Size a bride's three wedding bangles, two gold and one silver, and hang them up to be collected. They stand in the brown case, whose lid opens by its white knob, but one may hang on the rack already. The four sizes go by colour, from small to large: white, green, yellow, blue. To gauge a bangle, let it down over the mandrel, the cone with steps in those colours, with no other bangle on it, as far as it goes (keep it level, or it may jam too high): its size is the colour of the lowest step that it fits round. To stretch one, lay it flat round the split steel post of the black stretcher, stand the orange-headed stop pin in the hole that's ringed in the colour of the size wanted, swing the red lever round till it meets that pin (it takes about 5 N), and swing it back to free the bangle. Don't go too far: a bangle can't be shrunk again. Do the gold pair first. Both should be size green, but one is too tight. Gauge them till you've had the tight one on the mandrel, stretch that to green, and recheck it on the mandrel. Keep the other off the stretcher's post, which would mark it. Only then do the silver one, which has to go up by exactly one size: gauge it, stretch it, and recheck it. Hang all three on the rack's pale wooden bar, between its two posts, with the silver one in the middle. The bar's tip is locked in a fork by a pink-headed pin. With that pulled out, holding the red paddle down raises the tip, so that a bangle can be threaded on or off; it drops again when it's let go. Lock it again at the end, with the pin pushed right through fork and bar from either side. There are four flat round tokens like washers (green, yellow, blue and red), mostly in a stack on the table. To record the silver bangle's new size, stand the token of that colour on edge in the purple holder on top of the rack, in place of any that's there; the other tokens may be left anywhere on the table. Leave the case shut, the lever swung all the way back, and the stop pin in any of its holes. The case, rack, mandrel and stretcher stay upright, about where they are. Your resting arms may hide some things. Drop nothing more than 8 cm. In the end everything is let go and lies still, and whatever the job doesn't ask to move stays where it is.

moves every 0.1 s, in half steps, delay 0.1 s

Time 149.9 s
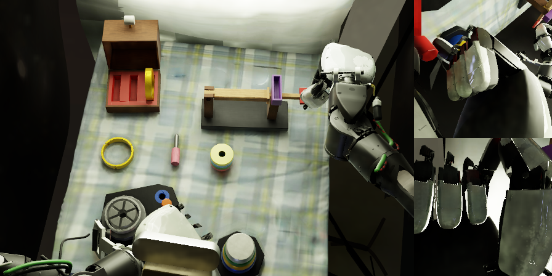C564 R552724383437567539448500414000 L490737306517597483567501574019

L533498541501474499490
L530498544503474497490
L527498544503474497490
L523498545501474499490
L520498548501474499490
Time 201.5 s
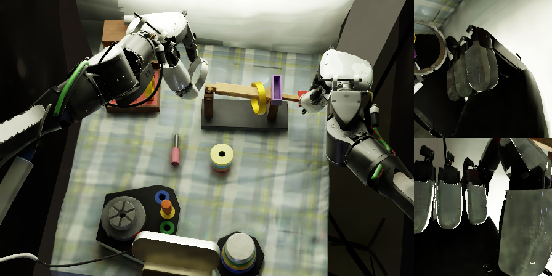C564 R553730383436566539448500415000 L496714386562578488503514599065

R496514499
R497508500
R499508499 L517506500
R497506497 L535512501
R497506497 L549516499
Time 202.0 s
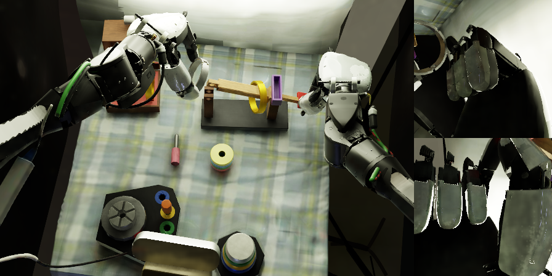C564 R552731383436566539448500415000 L497714386562578488502513599065

R497506497 L555516496
R496506499 L555518496
R497506497 L552520496
R499506499 L549524496
R496506499 L548528497
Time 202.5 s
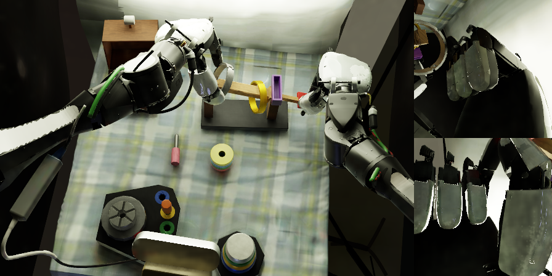C564 R552731383436566539448500415000 L508718386562578488503513599065

R496504499 L548530497
R497504497 L548530497
R499496499 L531528497
R499486499 L514526497
R499480499 L501526499
